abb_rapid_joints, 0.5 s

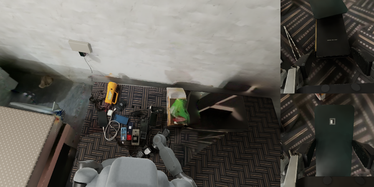R joints -61 69 -2 90 76 -20 69, 406 -223 76, 31 -25 -92, -53 -85 5, 70. L joints 51 -72 51 -68 -31 -5 -17, 301 -136 23, 53 -60 -60, -73 -69 5, 69. Camera 53 -10 1587, 44 2 -90, 10 -100 2
T_ROB_R: MoveAbsJ [-61.4,69.1,-1.6,90.3,75.9,-20.1,69.4], vmax, fine, tool0;
T_ROB_R: g_MoveTo 70.3;
T_ROB_L: MoveAbsJ [51.5,-71.9,51.0,-68.4,-31.4,-5.4,-17.0], vmax, fine, tool0;
T_ROB_L: g_MoveTo 68.9;

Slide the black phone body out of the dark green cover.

T_ROB_R: MoveAbsJ [-61.5,69.0,-1.6,90.3,75.7,-20.1,69.3], vmax, fine, tool0;
T_ROB_R: g_MoveTo 29.6;
T_ROB_L: MoveAbsJ [44.2,-61.9,56.6,-68.8,-27.1,-10.5,2.1], vmax, fine, tool0;
T_ROB_L: g_MoveTo 28.5;
